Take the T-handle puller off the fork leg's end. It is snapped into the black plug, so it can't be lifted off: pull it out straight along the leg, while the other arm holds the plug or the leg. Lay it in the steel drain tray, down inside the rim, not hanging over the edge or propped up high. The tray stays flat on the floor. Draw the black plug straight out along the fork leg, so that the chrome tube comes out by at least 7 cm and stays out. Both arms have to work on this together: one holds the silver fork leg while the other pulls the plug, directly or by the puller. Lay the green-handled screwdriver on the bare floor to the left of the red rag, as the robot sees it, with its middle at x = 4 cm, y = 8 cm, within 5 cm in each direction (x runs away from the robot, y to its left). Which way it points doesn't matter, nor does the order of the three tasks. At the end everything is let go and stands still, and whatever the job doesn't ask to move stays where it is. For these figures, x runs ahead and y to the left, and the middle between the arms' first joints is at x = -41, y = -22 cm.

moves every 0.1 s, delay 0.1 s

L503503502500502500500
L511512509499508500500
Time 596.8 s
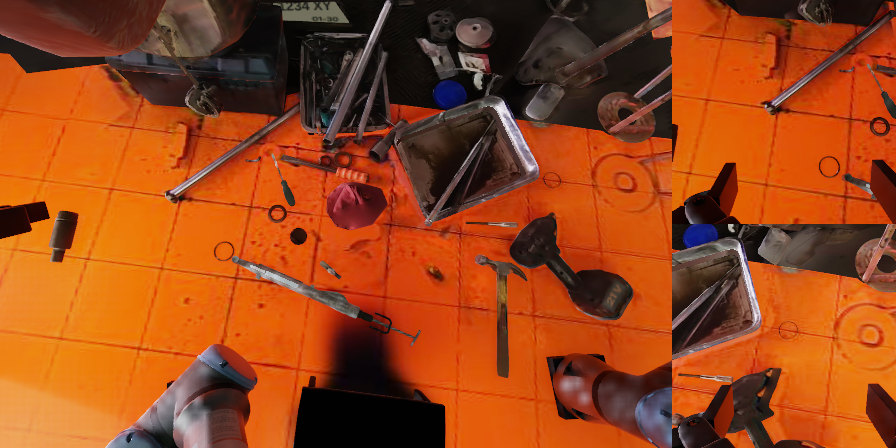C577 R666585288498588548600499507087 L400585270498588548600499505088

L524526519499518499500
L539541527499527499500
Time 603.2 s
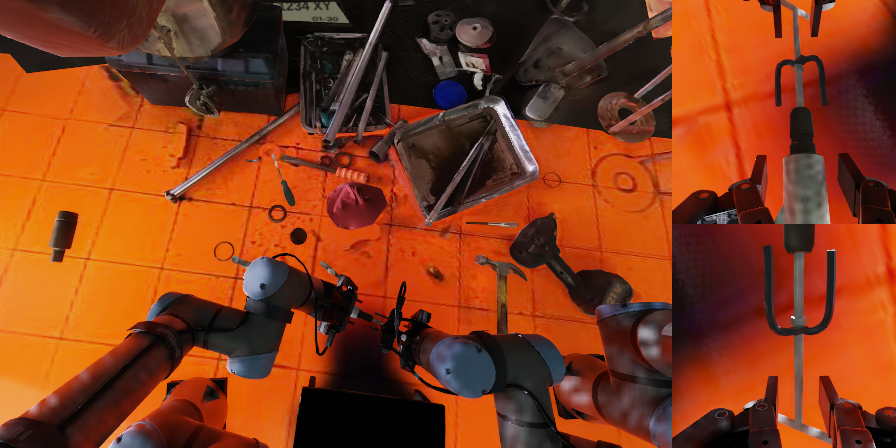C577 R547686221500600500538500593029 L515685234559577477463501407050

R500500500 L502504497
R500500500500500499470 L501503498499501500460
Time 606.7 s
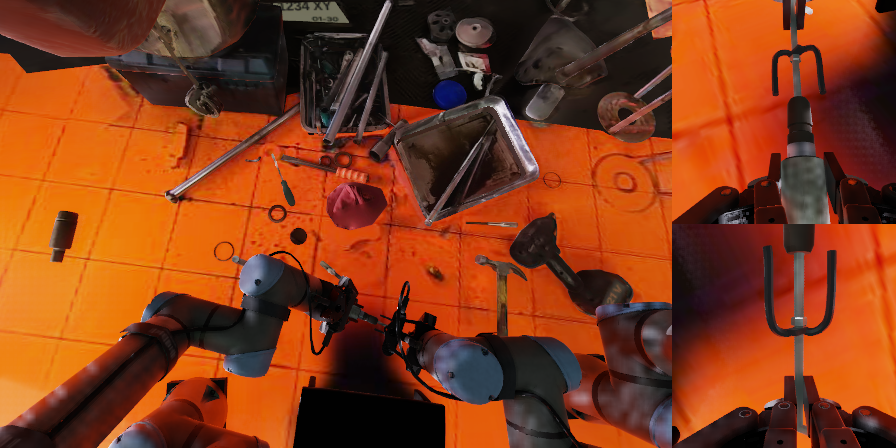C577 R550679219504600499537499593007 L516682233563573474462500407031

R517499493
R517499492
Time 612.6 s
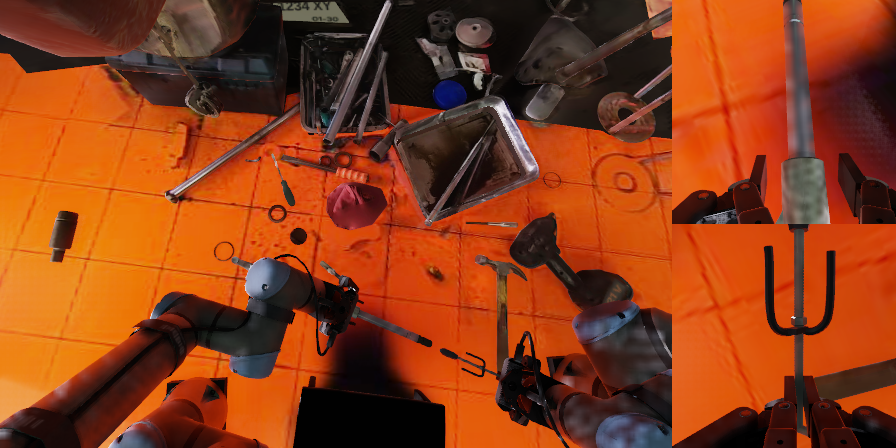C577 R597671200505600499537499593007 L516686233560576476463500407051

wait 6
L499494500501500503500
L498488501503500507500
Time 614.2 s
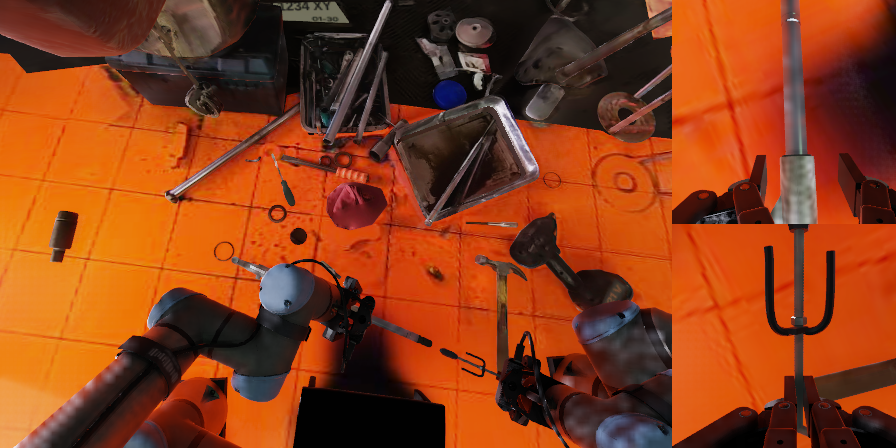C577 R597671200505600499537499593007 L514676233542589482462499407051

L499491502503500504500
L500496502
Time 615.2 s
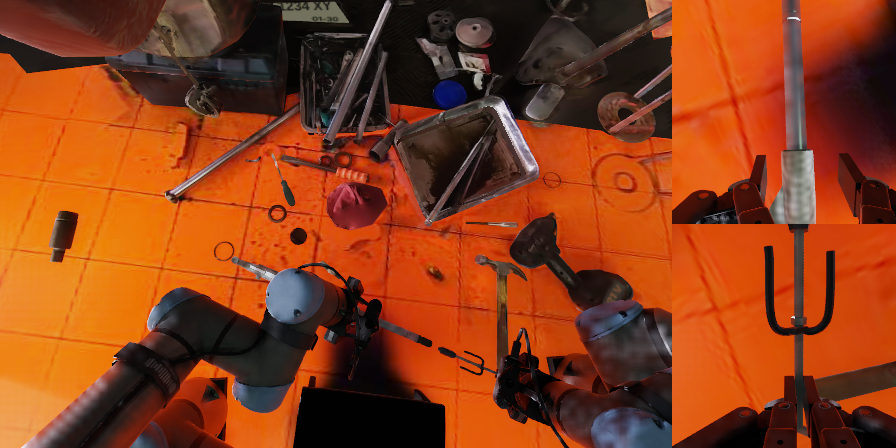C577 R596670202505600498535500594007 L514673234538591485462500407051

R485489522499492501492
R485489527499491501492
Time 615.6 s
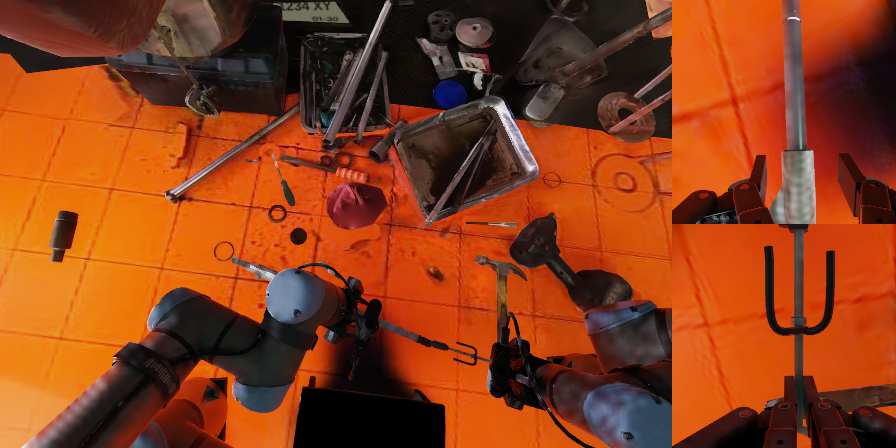C577 R591666210505600497526501597007 L514673234538591485462500407051

R484487541500488502492
R486488545499488501492
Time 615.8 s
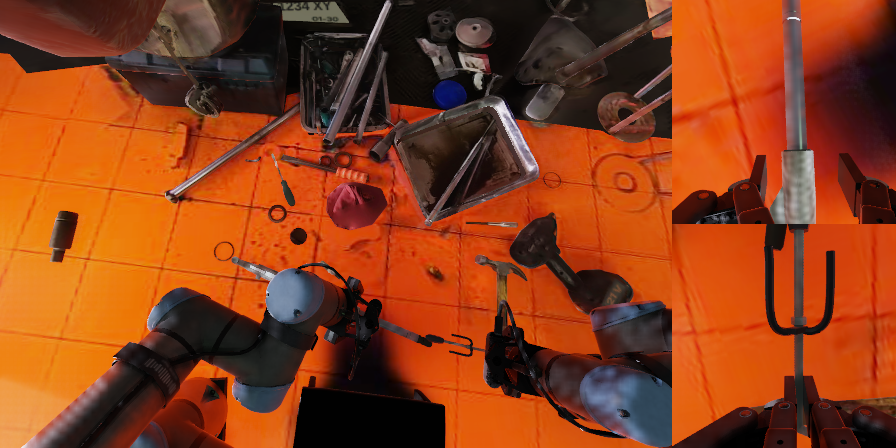C577 R588664216504600498519502598007 L514673234538591485462500407051

R487489548499488501492
R490489550500488501492
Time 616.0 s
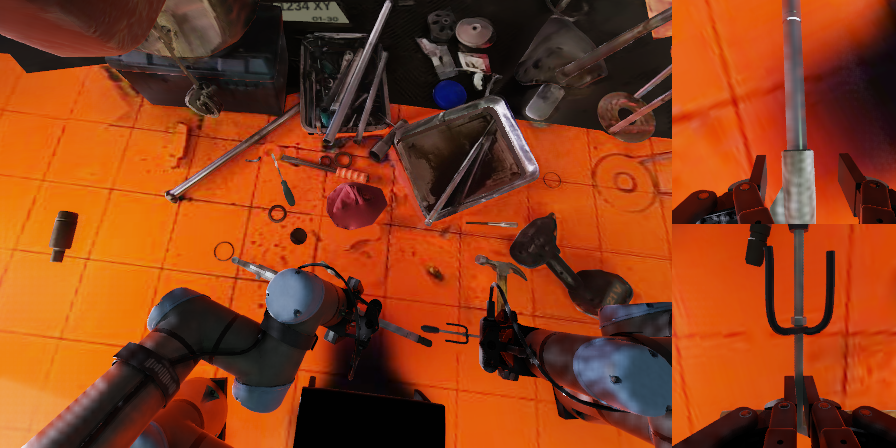C577 R586662224503600497511502599007 L514673234538591485462500407051

R493490551500488502492
R497491552500488502492
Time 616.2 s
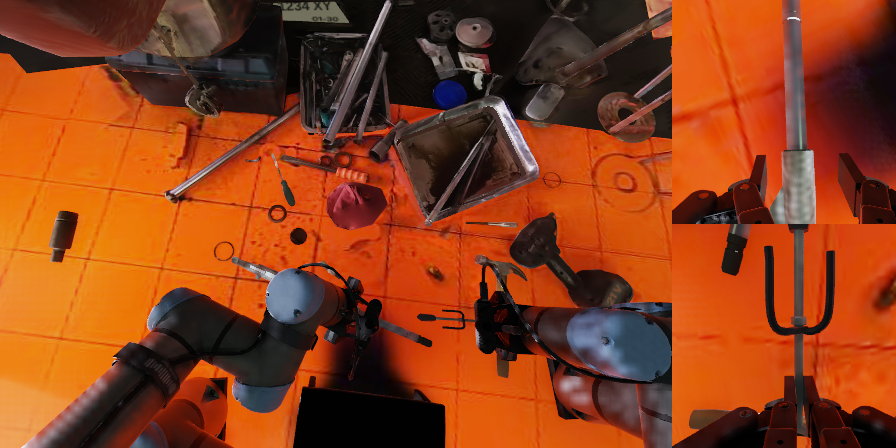C577 R584660233503600497503503600007 L514673234538591485462500407051

R500494551500489501492
R502494548500490501492
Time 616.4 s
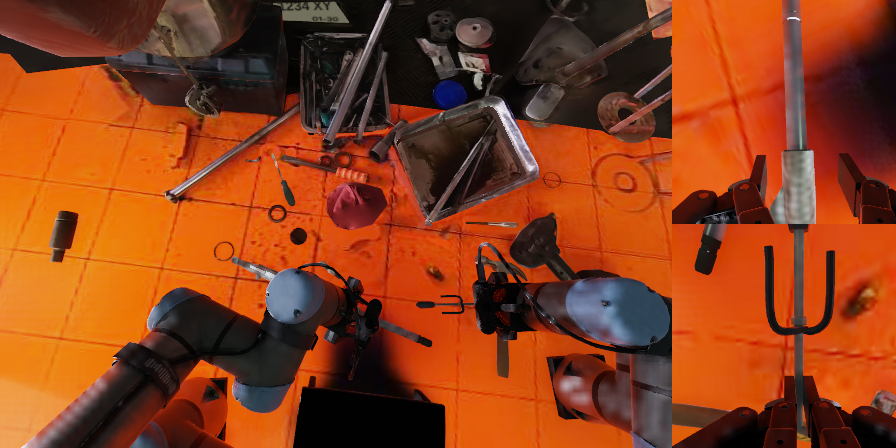C577 R583659243502600497496503600007 L514673234538591485462500407051

R503496544501491501492
R505496539500492501492
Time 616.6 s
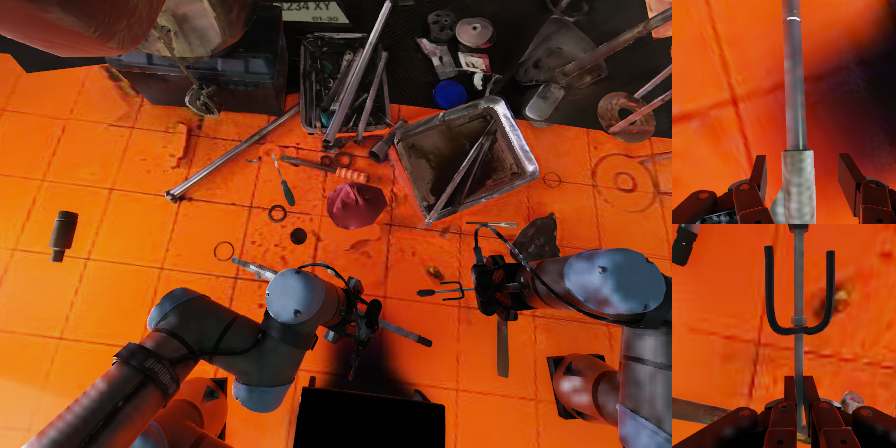C577 R584658251502600497490503599007 L514673234538591485462500407051

R505497532500494501492
R505497525500496500492
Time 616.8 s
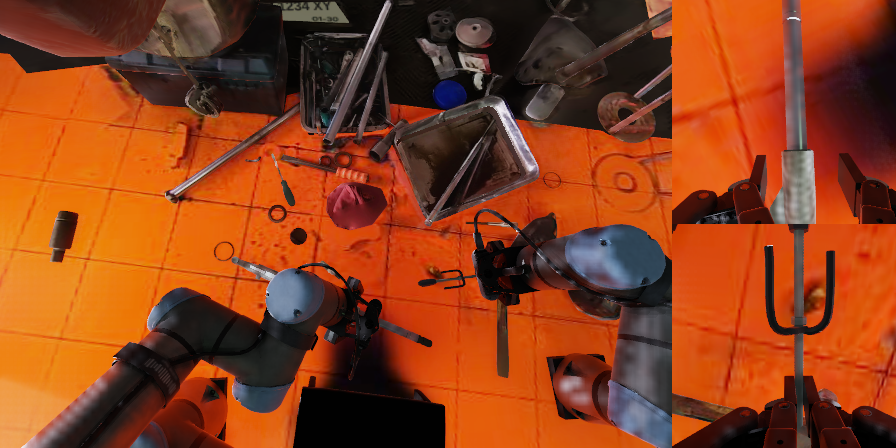C577 R584657258501600498485502599007 L514673234538591485462500407051

R503499515500497500492
R501499507
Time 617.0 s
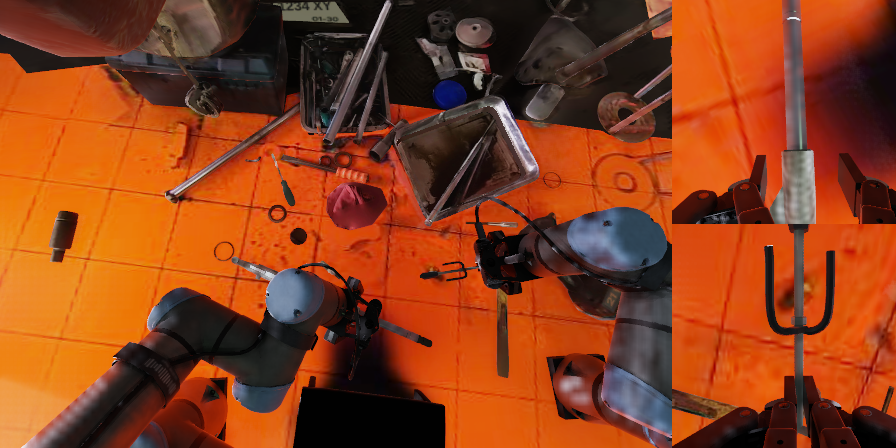C577 R585657262501600498482503598007 L514673234538591485462500407051

hold
hold
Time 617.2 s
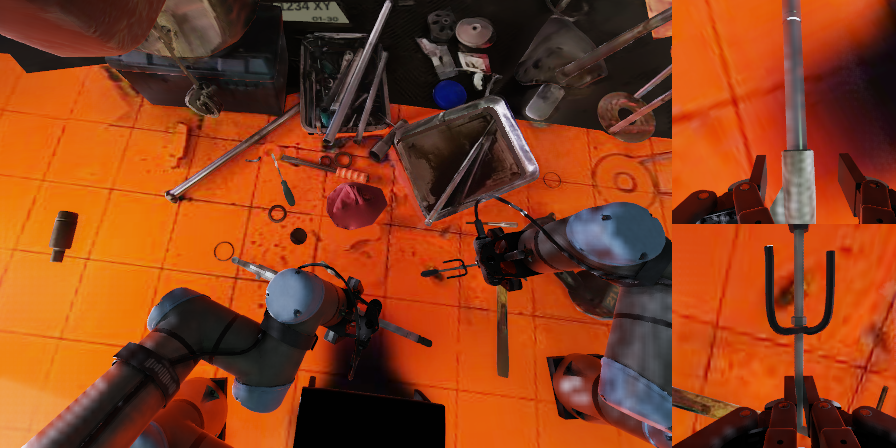C577 R585657263502600498481503598007 L514673234538591485462500407051

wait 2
R498499504
R494498514500498501492
R488497529500495501492
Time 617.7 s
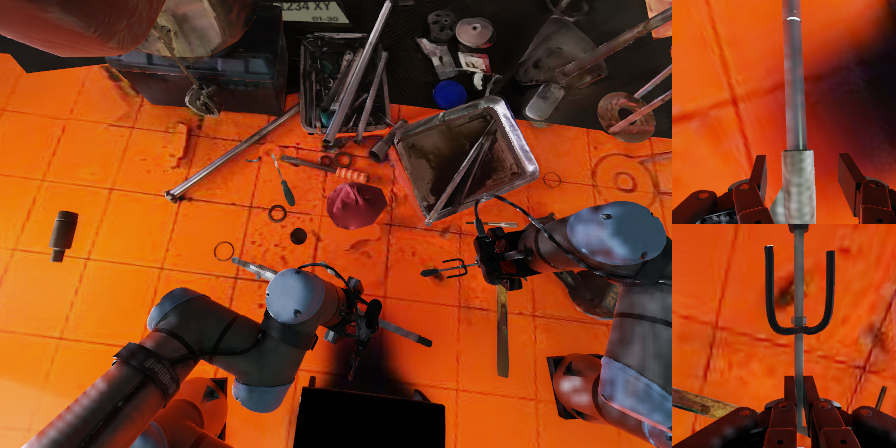C577 R585657264501600498481503598007 L514673234538591485462500407051

R484497547501492501492
R482498562501490500492
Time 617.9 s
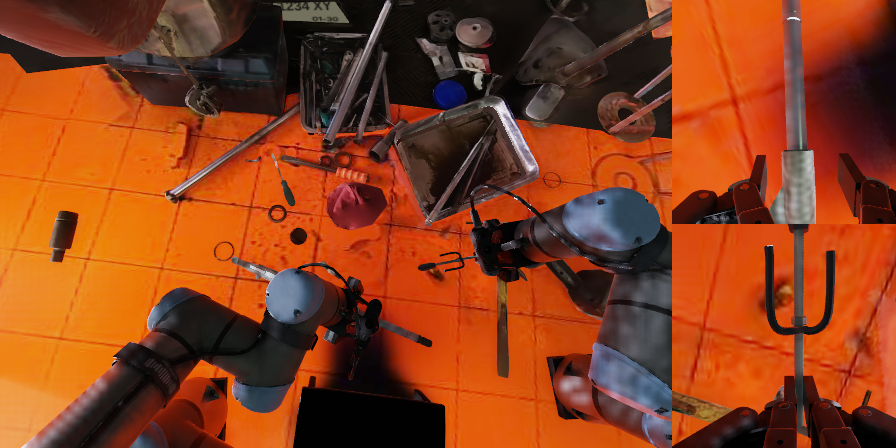C577 R583656269501600498478502597007 L514673234538591485462500407051

R484502577501489500492
R488507588500488500492
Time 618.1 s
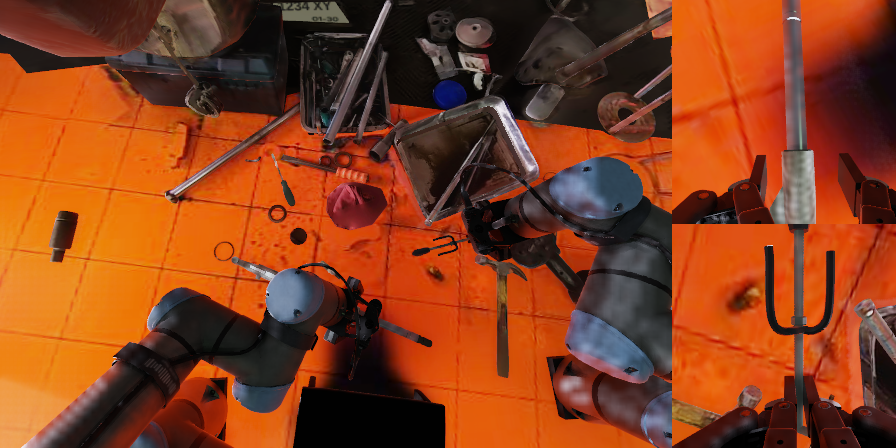C577 R579656281500600498471502596007 L514673234538591485462500407051

R496514597500487500492
R504520603500486500492
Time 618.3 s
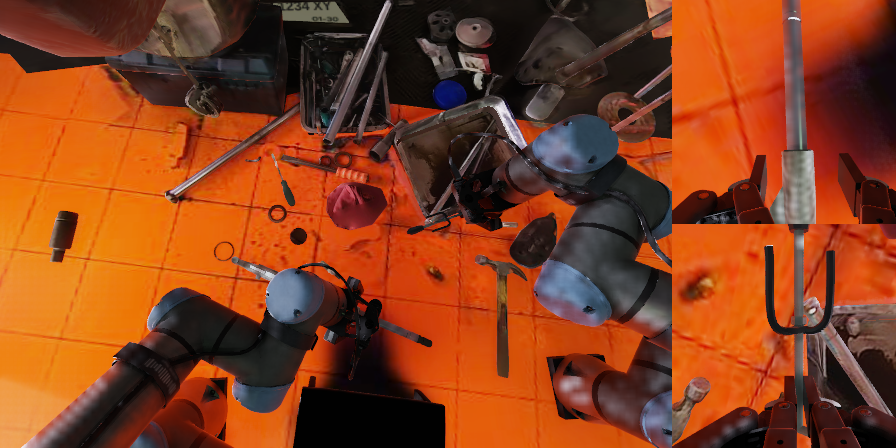C577 R577657297500600499464501593007 L514673234538591485462500407051

R513525604501486500492
R522530601501487500492
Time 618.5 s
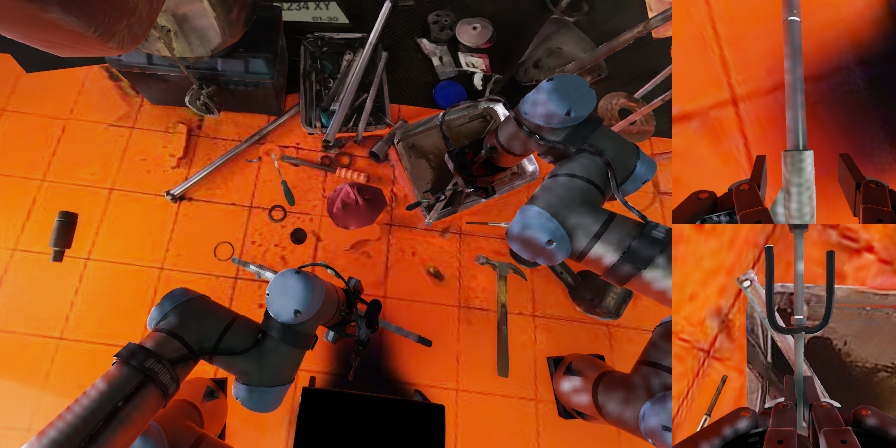C577 R577660316500600499456501590007 L514673234538591485462500407051

R529532592501488500492
R532533581500489500492
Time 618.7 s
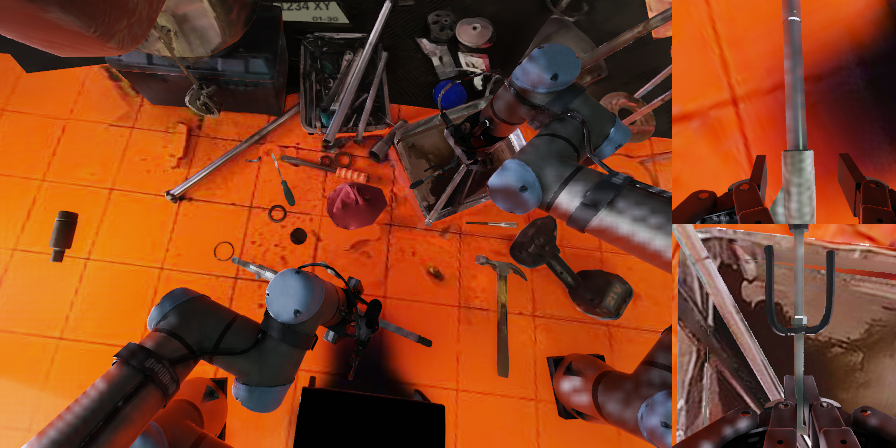C577 R581665334500600500449500586007 L514673234538591485462500407051

R532530568500490500492
R527525551500493500492
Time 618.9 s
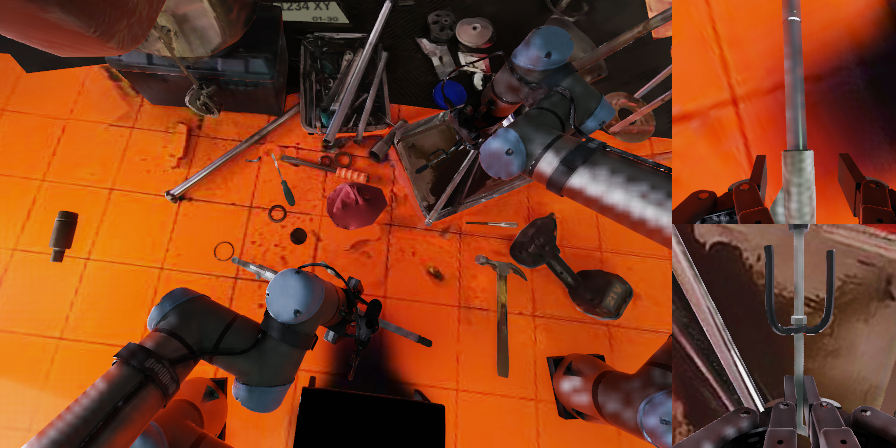C577 R586671348500600500443500582007 L514673234538591485462500407051

R519517530500496500492
R509509512
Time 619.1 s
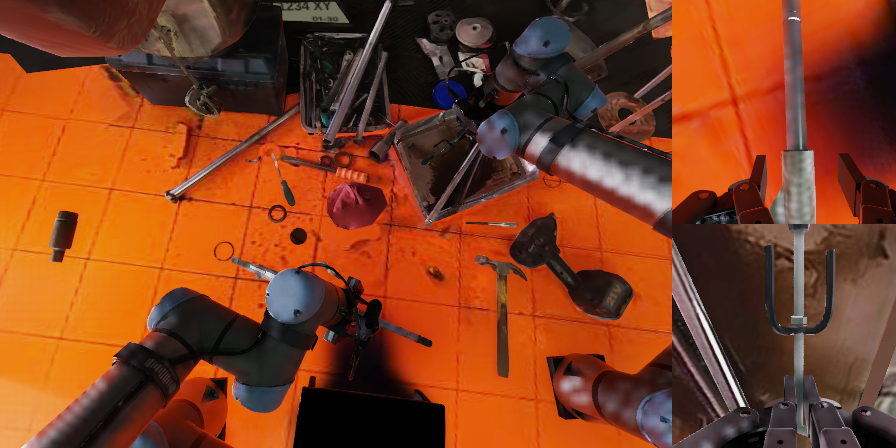C577 R591675357500600500440500580007 L514673234538591485462500407051

R502503503
hold
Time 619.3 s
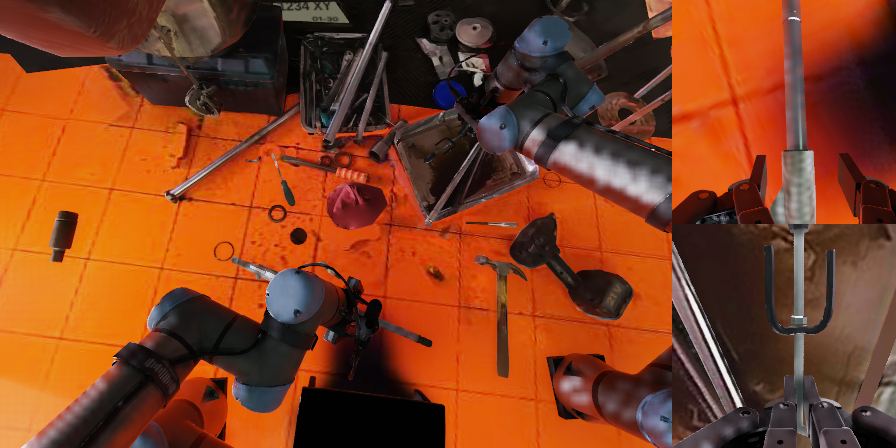C577 R592676359500600500439500579007 L514673234538591485462500407051

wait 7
L499500504
L496501515503503501500
L491502532507507503500
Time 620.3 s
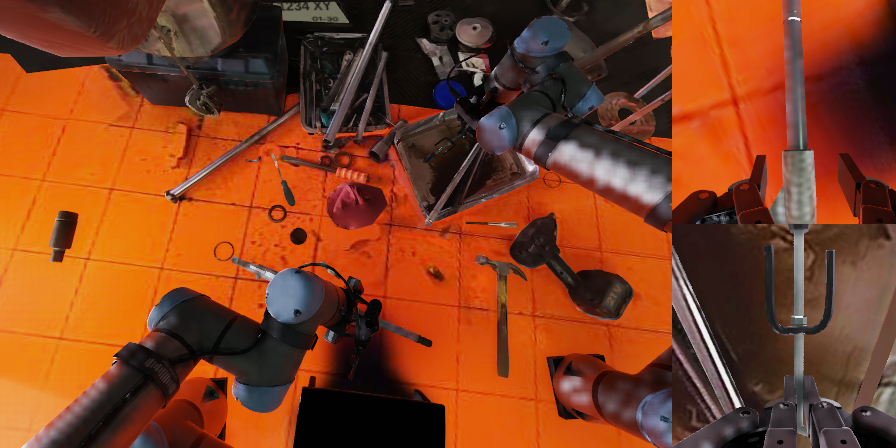C577 R592677359500600500439500579007 L514673234538591485462501407051

L484503549511511505500
L478503564514514507500
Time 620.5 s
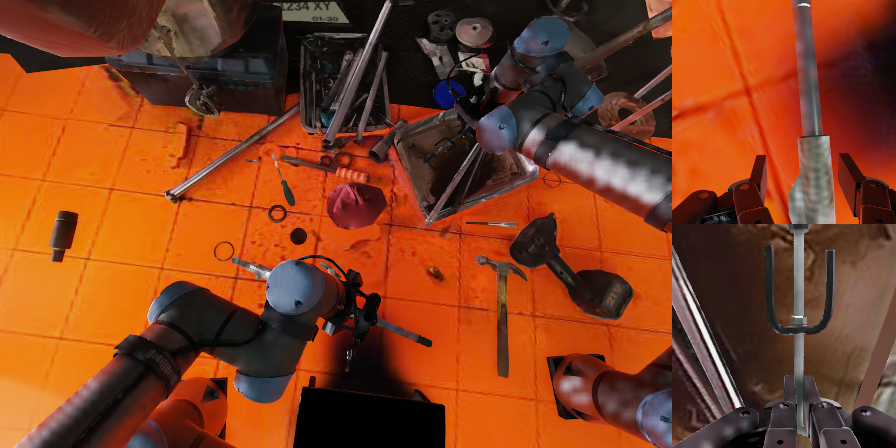C577 R592677359500600500439500579007 L512673241535593488457504410051

L471503574515517508500
L465504582516519510500
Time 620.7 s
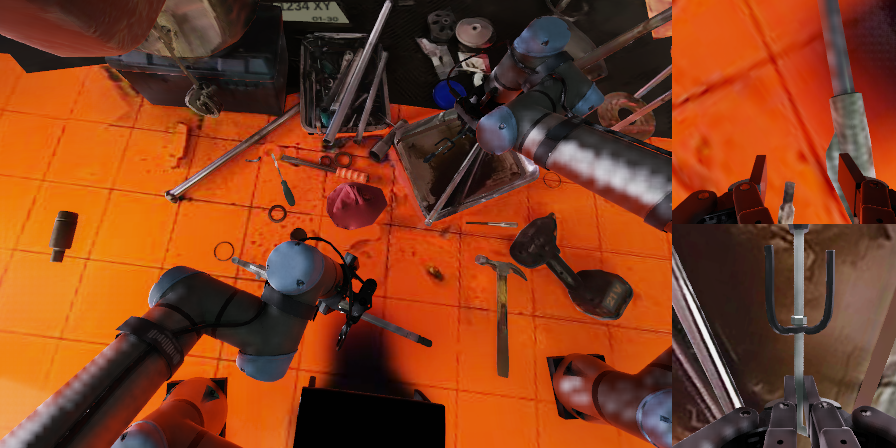C577 R592677359500600500439500579007 L508673252530595493449510414051

L458503585515520512500
L453503586514521514500
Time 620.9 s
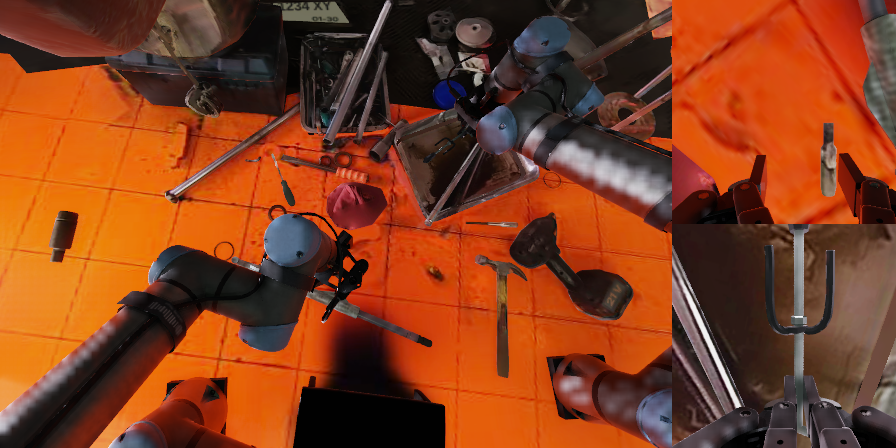C577 R592677359500600500439500579007 L501674267524597500438515423051

L449502584512521515500
L448502578510521516500
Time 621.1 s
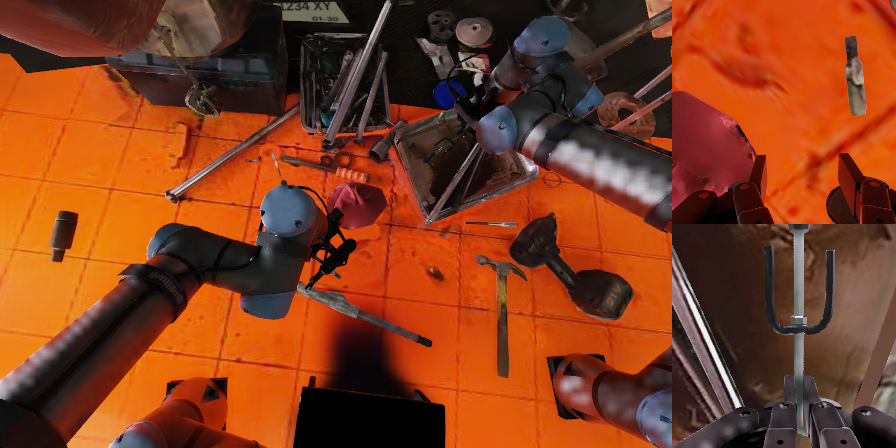C577 R592677359500600500439500579007 L492674282515599506427515433051

L448502571508519515500
L451501561506517514500
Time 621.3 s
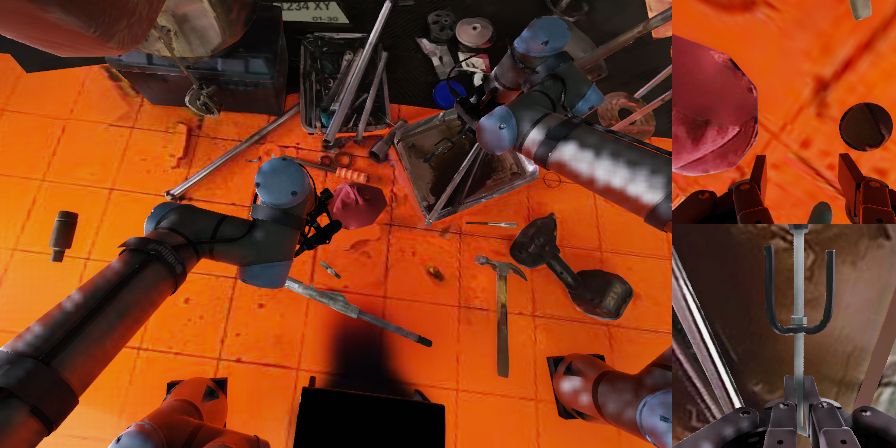C577 R592677359500600500439500579007 L483674296506599511418511444051

L456501550504513512500
L466500537503510510500
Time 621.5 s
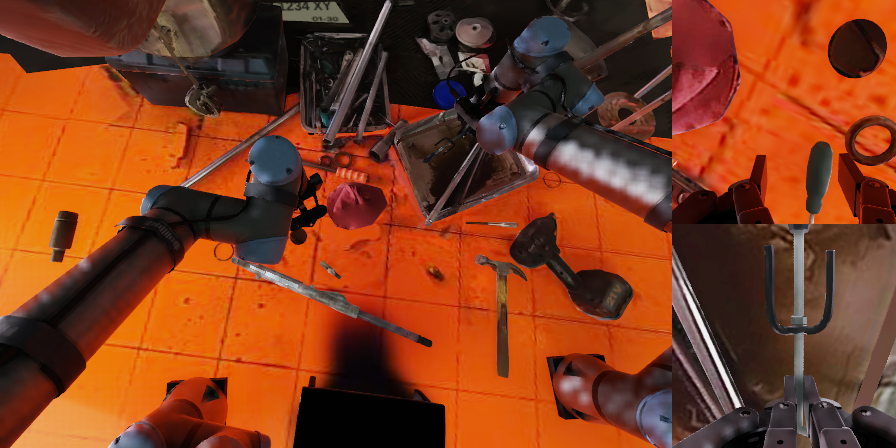C577 R592677359500600500439500579007 L474674307499599514412506453051

L478501523501506506500
L490502510500503503500
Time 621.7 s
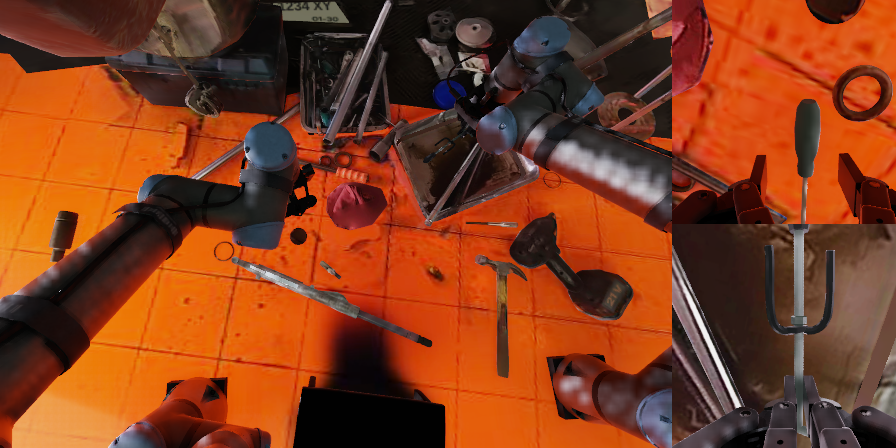C577 R592677359500600500439500579007 L468674313494599516409501458051

L496502502
L498502500
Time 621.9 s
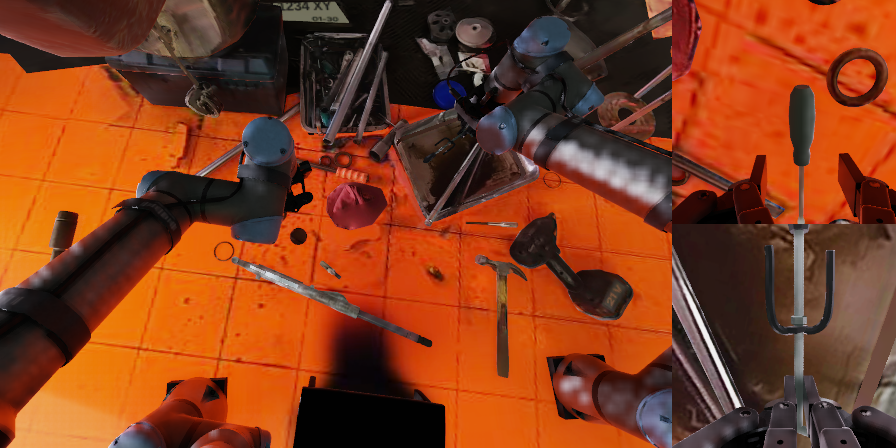C577 R592677359500600500439500579007 L467674315493599516409500460051

hold
hold
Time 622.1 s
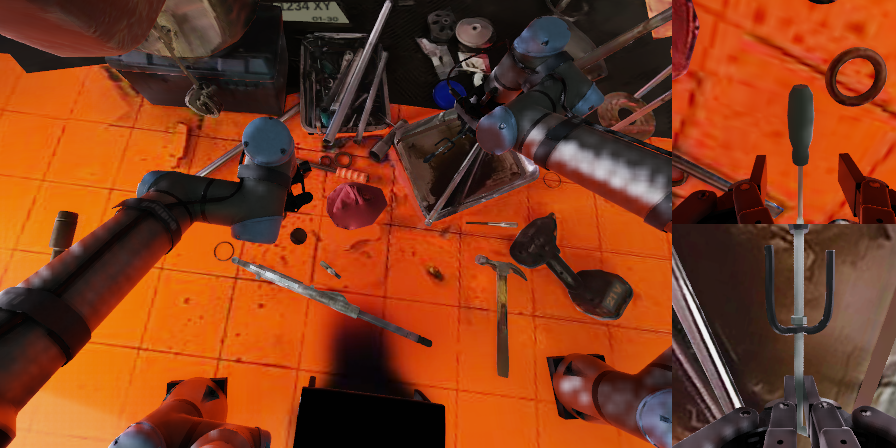C577 R592677359500600500439500579007 L467674315493598516408500460051

R500503500 L499507500500500500495
R500507500 L499513500500500500495
R500511500 L499518499
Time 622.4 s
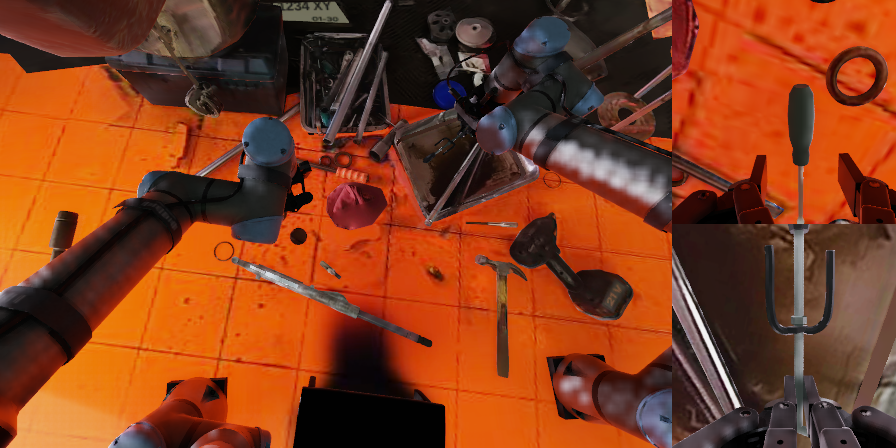C577 R592677359500600500439500579007 L467675315493598516408500460048

R501512499 L499518499
R501512499 L498518499
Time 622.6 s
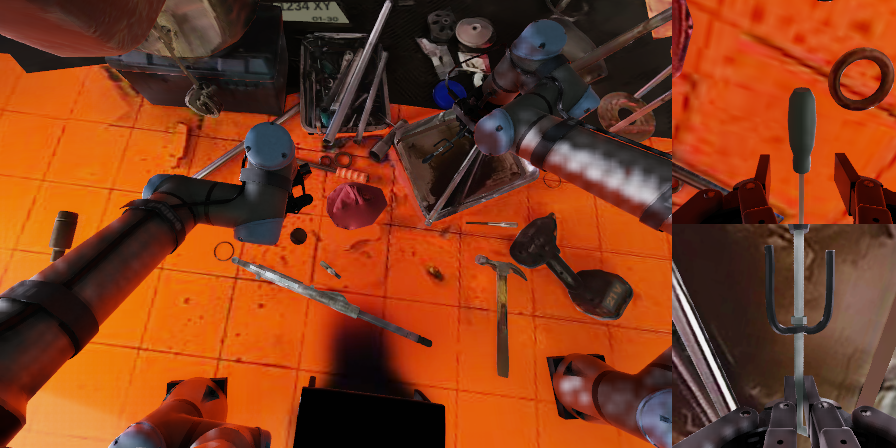C577 R592679359500600500439500579007 L467678315493598516408500460046

R501511499 L498518499
R501512499 L498519499
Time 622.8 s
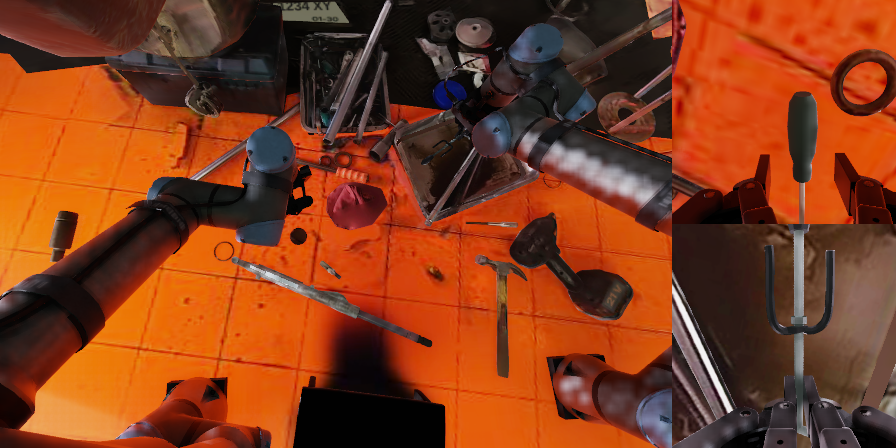C577 R592681359500600500439500579007 L466681315493598516408500460046

R501509499 L499515499
R501510499 L499513499
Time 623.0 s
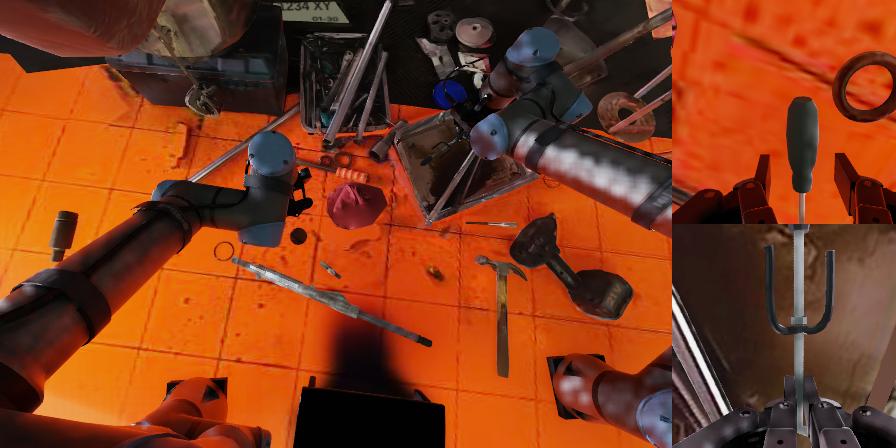C577 R592682359500600500439500579007 L466684315493598516408500460046

R501511499 L499512499
R501511499 L499511499
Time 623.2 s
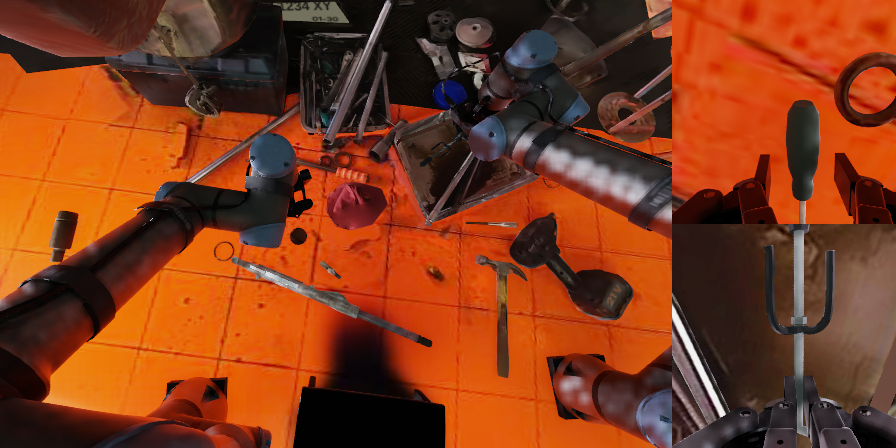C577 R592684359500600500439500579007 L466685315493598516408500460046

R501508499 L499508499
R501506498499499499522 L499504498500500500460
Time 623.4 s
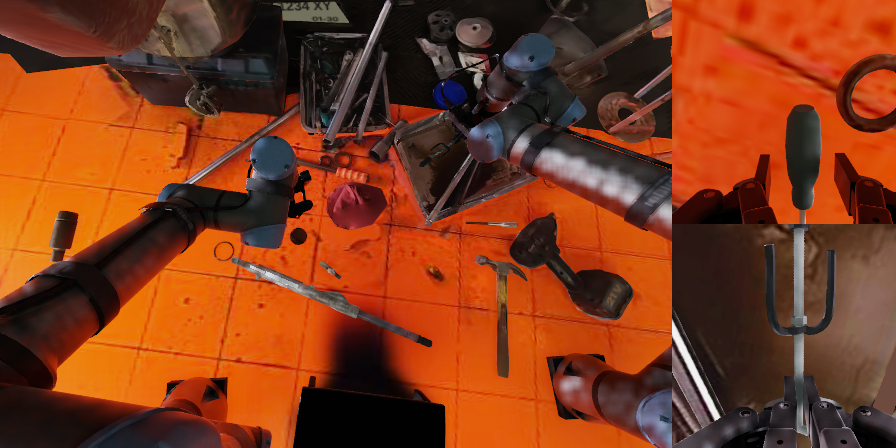C577 R592685360500600500439499579007 L466687315493598516408500460046

R502505498499499499522 L499503498500500500460
R502504498499499499522 L500502499500500500460
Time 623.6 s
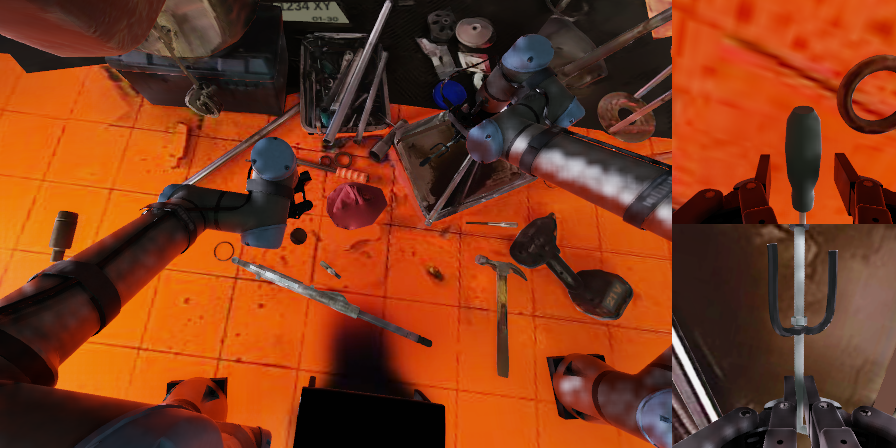C577 R592686359500600500439500579013 L466688315493598516408500460038

R501500500500500500511 L500501500500500500470
L500501500500500500477
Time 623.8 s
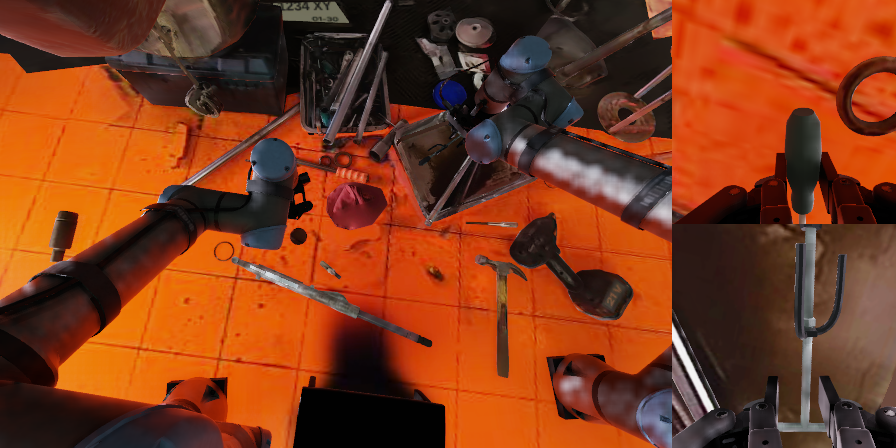C577 R592686359500600500438500579029 L466688315493598516408500460023

L500501499500500500477
L500501499500500500477
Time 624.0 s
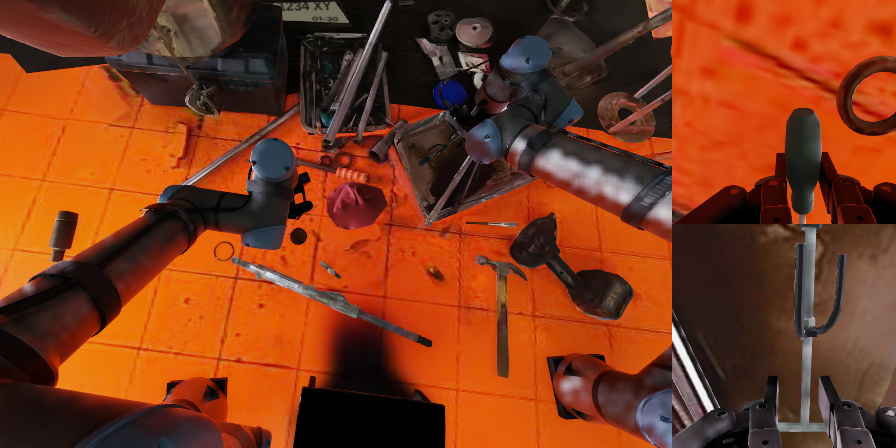C577 R592686359500600500438500579029 L466688315493598516408500460023

hold
hold
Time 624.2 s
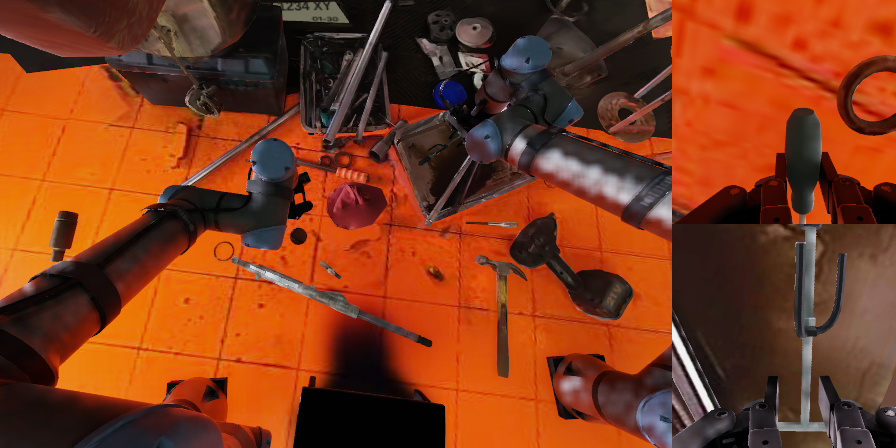C577 R592686359500600500438500579029 L466688315493598517408500460023

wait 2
R500494500 L500496499
R500488500 L500491499
R500483500 L500486499
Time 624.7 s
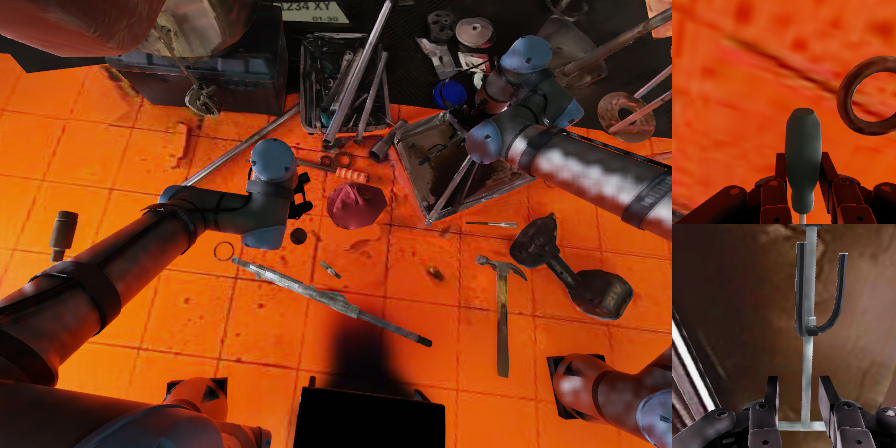C577 R593686359500600500438501579029 L466687314493598516408500460023

R499481500 L500482502
R499481500 L500482502
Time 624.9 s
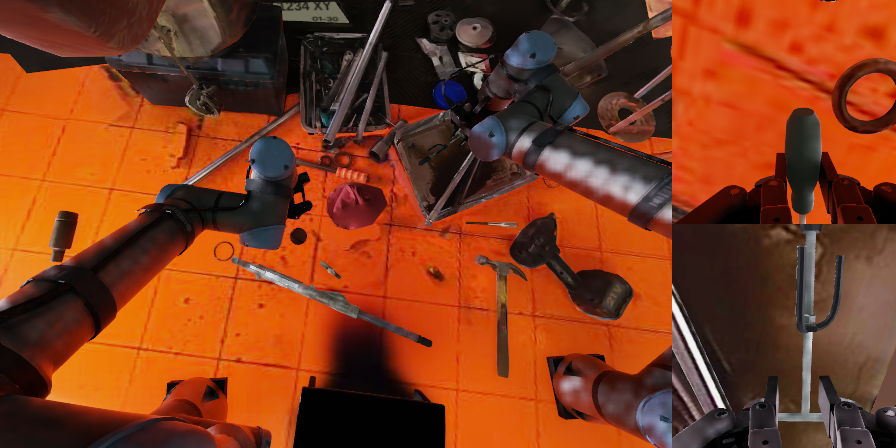C577 R593683359500600500438501579029 L466685314493598516408500460023

R499481500 L500482502
R499486501 L500486502
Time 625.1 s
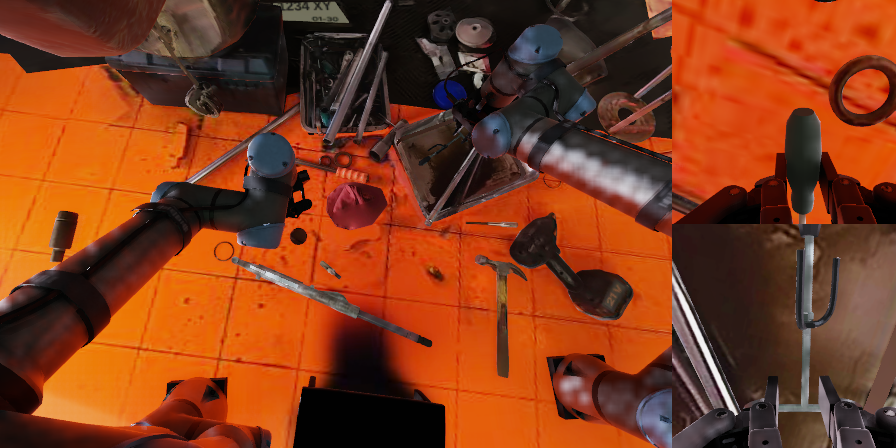C577 R593680359500600500439501579029 L466683314493598516408500460023

R499487501 L500486502
R499486501 L500486502
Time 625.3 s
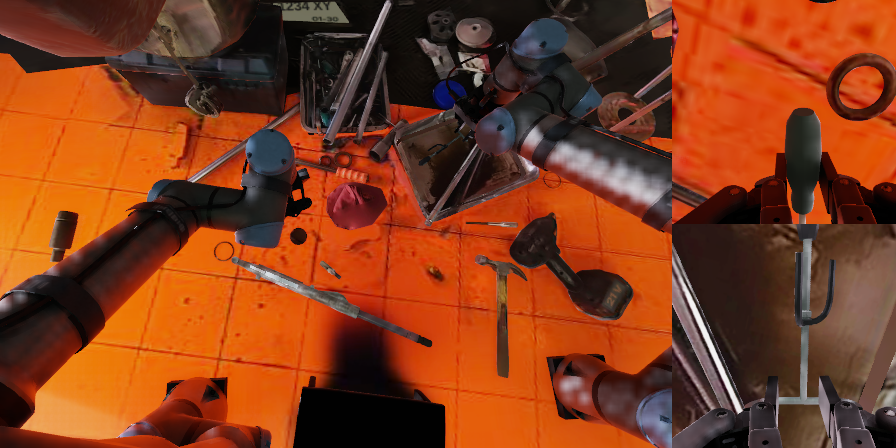C577 R593677359500600500439501579029 L466681314493598516408500460023

R499482500 L500483502
R499481500 L500482502
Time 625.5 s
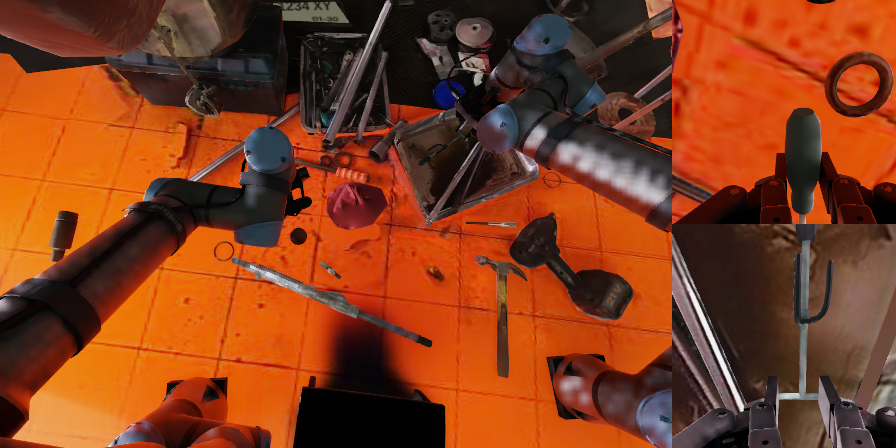C577 R593675359500600500439501579029 L466679314493598516408500460023

R499481500 L500482502
R499482501 L500482502
